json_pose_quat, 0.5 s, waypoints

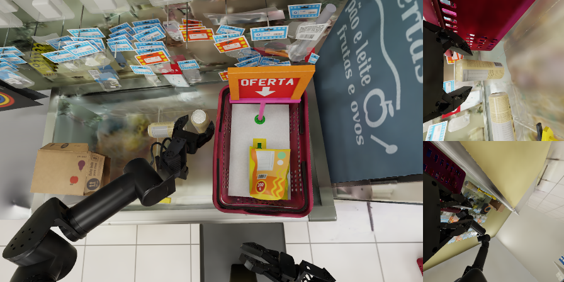R 110 -10 116, 38 92 11, -57 14 81, 34. L 570 134 120, 78 -25 -58, 31 95 0, 91. Camera 296 -6 882, 24 12 -96, -1 -99 -13
{"right": {"position": [0.110, -0.010, 0.116], "rotation": [0.361, -0.073, 0.662, 0.653], "gripper": 0.034}, "left": {"position": [0.570, 0.134, 0.120], "rotation": [0.454, 0.140, 0.877, -0.070], "gripper": 0.091}}

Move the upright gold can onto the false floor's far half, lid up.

{"right": {"position": [0.110, -0.010, 0.117], "rotation": [0.359, -0.073, 0.663, 0.653], "gripper": 0.035}, "left": {"position": [0.585, 0.128, 0.112], "rotation": [0.456, 0.139, 0.876, -0.072]}}
